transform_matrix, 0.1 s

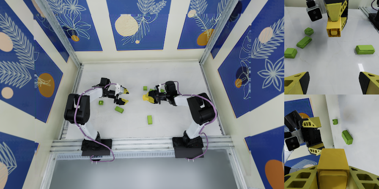R 296 -41 125, 8 96 -27, -18 -25 -95, 30. L 304 97 128, -3 -93 -35, -100 1 5, 66. Camera -167 -5 965, 51 0 -86, -2 -100 -1
right matrix: 0.980 -0.183 0.076 0.296 -0.122 -0.250 0.961 -0.041 -0.156 -0.951 -0.267 0.125; gripper: 0.030
left matrix: 0.039 -0.999 -0.026 0.304 -0.355 0.010 -0.935 0.097 0.934 0.046 -0.355 0.128; gripper: 0.066

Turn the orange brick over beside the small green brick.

right matrix: 0.999 -0.030 0.020 0.299 -0.021 -0.028 0.999 -0.032 -0.029 -0.999 -0.029 0.163; gripper: 0.000
left matrix: 0.020 -1.000 -0.023 0.305 -0.108 0.021 -0.994 0.060 0.994 0.022 -0.107 0.156; gripper: 0.065
